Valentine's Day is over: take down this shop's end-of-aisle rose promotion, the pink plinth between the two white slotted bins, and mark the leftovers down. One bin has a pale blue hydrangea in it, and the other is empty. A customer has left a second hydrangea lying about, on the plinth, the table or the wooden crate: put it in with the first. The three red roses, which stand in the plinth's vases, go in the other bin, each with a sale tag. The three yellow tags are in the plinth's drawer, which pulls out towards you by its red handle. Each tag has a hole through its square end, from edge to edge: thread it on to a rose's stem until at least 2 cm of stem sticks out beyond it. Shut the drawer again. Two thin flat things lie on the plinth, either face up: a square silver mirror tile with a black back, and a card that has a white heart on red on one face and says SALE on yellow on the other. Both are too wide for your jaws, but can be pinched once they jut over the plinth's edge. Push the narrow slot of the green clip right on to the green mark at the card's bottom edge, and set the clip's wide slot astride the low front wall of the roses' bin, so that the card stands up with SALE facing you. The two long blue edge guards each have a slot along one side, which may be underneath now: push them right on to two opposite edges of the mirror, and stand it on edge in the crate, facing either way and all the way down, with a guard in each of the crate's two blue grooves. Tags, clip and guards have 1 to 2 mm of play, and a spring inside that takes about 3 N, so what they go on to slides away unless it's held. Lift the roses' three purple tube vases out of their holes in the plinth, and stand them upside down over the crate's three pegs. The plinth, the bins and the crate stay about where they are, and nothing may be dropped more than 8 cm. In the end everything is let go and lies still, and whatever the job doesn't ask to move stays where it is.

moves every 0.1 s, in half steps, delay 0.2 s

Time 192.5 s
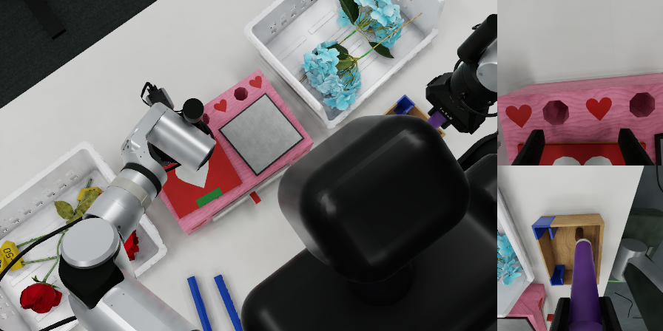C579 R594795332483597485567500426028e638680324 L463807324490598518587500549074e447716259

R494518505
R495520504 L500502500
R493518502 L500504500
R493518502 L501504498
R496518502
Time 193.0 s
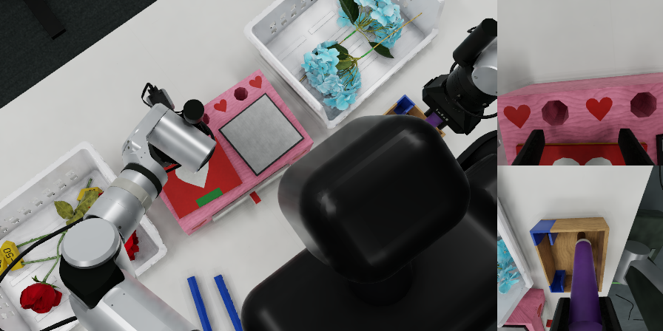C579 R594800333483597486567501426028e640687322 L463808324490598518587500549074e447716259

R497518500 L501502498
R499516502
R497514500 L503502500
R497512500
R497512500 L500502500
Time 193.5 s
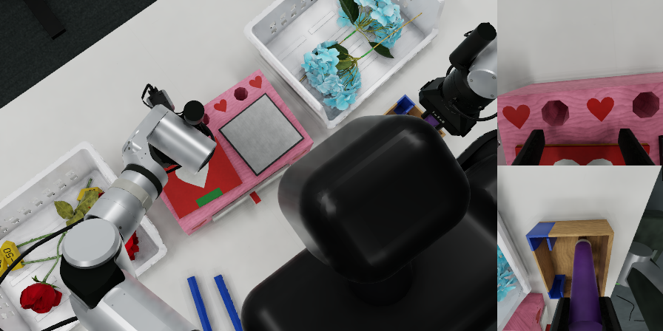C579 R594804333483597486567501426028e641692320 L463808323489598518587500549074e448716259

R499510502 L500502500
R499510502 L500502500
R499508502 L500502500
R497508500
R497508500 L500502500
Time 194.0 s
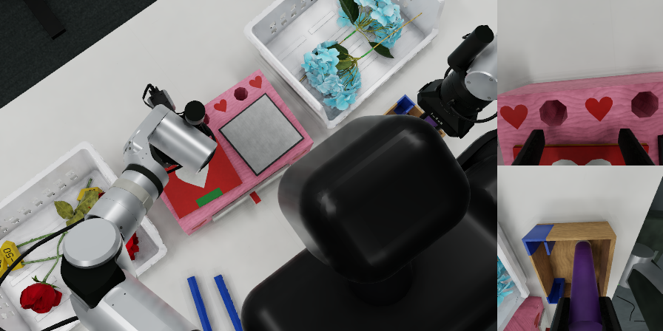C579 R594807333482597486567501426028e641696319 L463809323490598518587500549074e448716259

R499508502
R499508502 L500502500
R497508500
R497508500 L500502500
R499504502 L501504498
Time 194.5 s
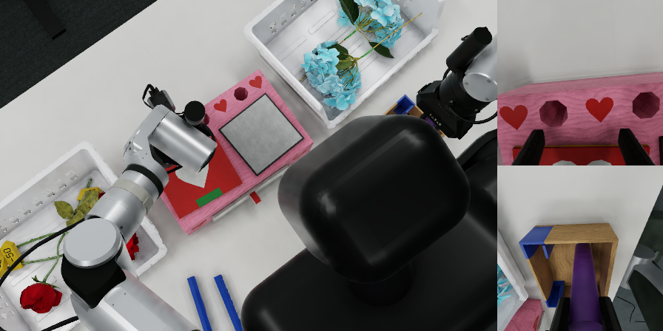C579 R593809333483597486567501426028e641698319 L463809323490598518587500549074e448717259

L501508498
L501508498
L501504498
hold
hold
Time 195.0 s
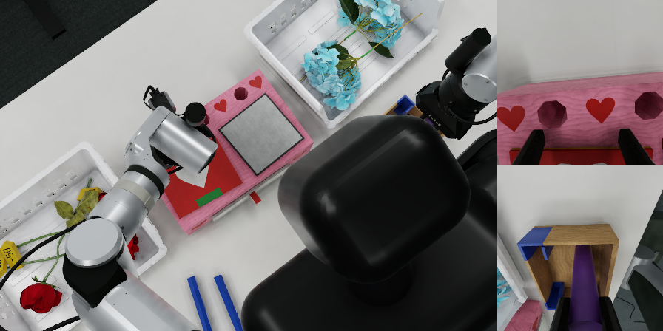C579 R594809333483597486567501426028e641699318 L464810323490598518587500549074e448717259

hold
L500504497
L500506497
L500506497
L500504500
L500504500
L500504500
L500506500
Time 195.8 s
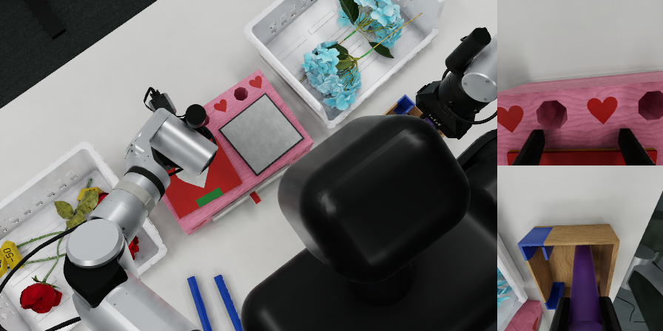C579 R593809333483597486567501426028e641699318 L464811323490598518587500549074e448718259

L500506500
L500506500
L500500500
hold
L500498500
hold
R500500500500500500522 L502498487500492500500
R500500500500500500522 L503498475500484500500
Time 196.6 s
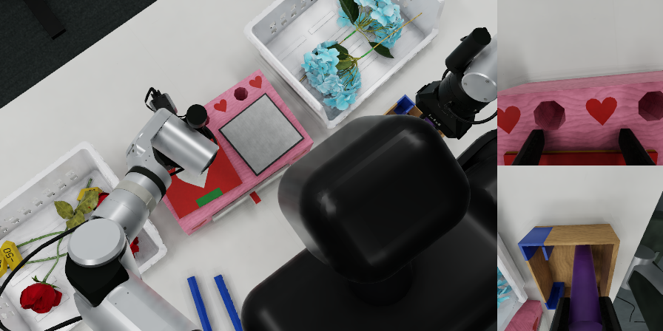C579 R593809333483597486567501426028e641699318 L464812323490598518587500549074e448718258

R500500500500500500517 L505500469499482502500
L505500469499482502500
L507500470498482499500
L505500469498482499500
L506500472500482500500
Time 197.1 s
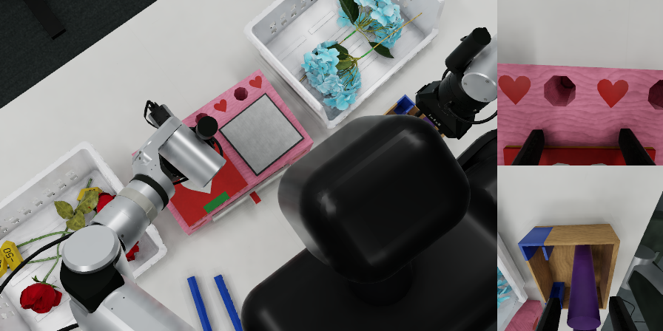C579 R593809333482597486567501426048e641699318 L466812316487598516578500563074e447719256

L506500472500482500500
L506500472500480500500
L506498472500480500500
L507498473500482500500
L506498472500482500500
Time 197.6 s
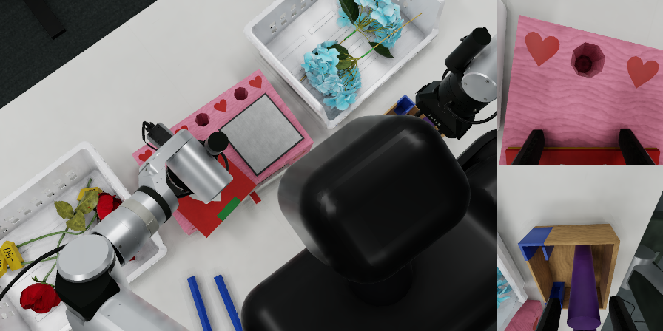C579 R593809333482597486567501426048e641697319 L468812309484598514565500576074e444719253

R500454500 L501454486500490500500
R498408499 L496410499
R479404502507486498500 L496400505
R458420499510476493500 L502414494500502500500
R432430502515468493500 L510426470494510495500
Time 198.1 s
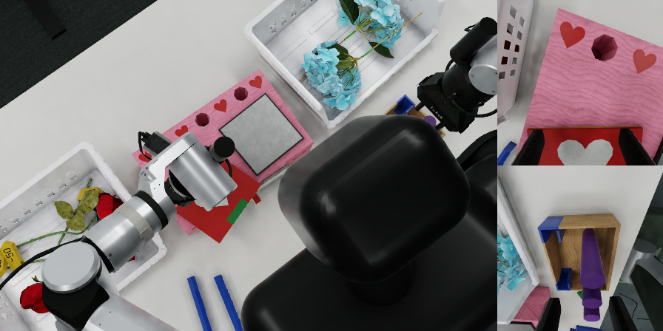C579 R590795334481598488569504427048e637684324 L469799305483598512559500581074e440715250

R422438502516464495500 L513430455490518490500
R411436509518464499500 L513436442488520489500
R408434514520462497500e416440540 L512436439487518491500
R410436511520464497500 L513434438485520489500
R412440508520464497500 L515434439488520489500
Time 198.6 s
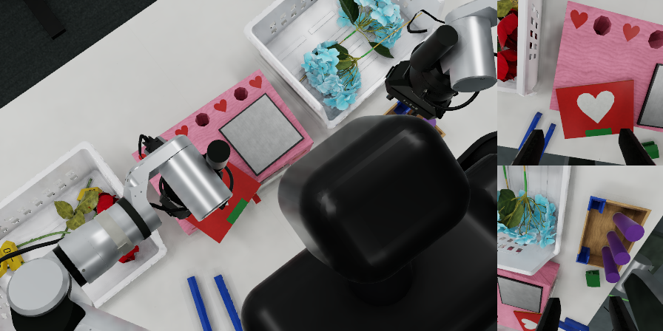C579 R569777337486599499586511450048e622666335 L473782292492600503570503571074e434705245

R449464505511478498500 L505460466494510495500
R484488501503492500500 L498486493
L499496502
hold
hold
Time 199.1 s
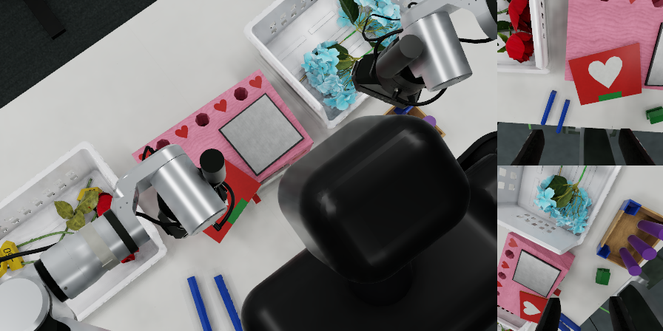C579 R557770338487599505593514465048e611658339 L475774284497600498576504565074e431699241

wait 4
R501500508503500500500e500500500
R504498528507500500500e514502495
R509492551515502503500e531510488
R516488573520504507500e549518481
R519488589522504507500e561530478
R522490598524506508500e565546476
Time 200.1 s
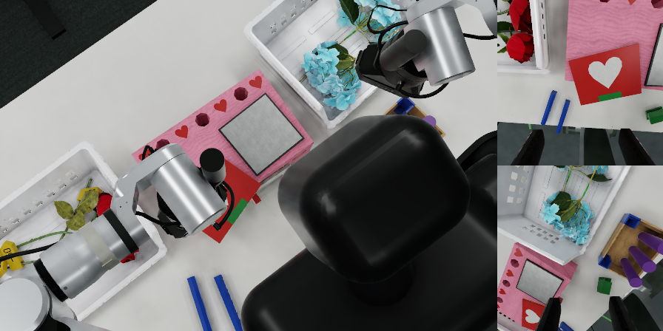C579 R560769347486598514592518466048e616661337 L475774284497600498576504565074e431699242

R527498595522506507500e568562475
R523510587522504507500e564584477
R532538565516504502500e555606479
R527568547510498497500e553646479
R504592538509490494500e550700479
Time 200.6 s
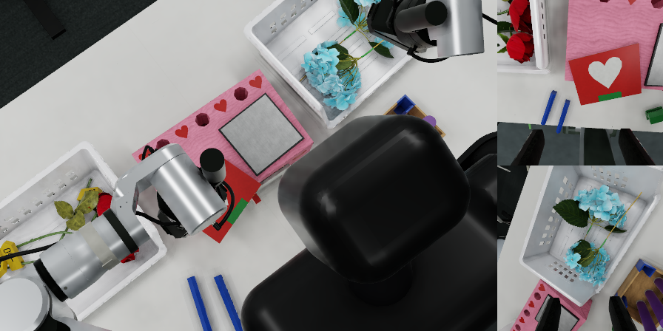C579 R564767369481592533590530469048e625670334 L475774284497600498576504565074e431699242

R471620519505480494500e539754477
R429642492502468491500e523804475
R382656465499458492500e501842468
R341660436497448490500e474860458
R312650412497444490500e440852446
